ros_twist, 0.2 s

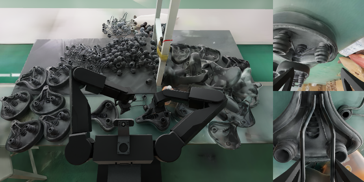R 316 -218 135, 3 -7 -100, 97 24 1, 49. L 309 56 154, -24 42 -88, -86 -51 -1, 73. Camera -151 -47 1166, 51 -2 -86, -1 -100 1

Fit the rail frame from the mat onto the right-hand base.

right_twist: {linear: {x: -0.002, y: -0.002, z: -0.004}, angular: {x: 0.00, y: 0.00, z: 0.00}}
right_gripper: {position: 0.030}
left_twist: {linear: {x: 0.077, y: -0.106, z: 0.020}, angular: {x: -0.35, y: -0.15, z: -0.30}}
left_gripper: {position: 0.074}
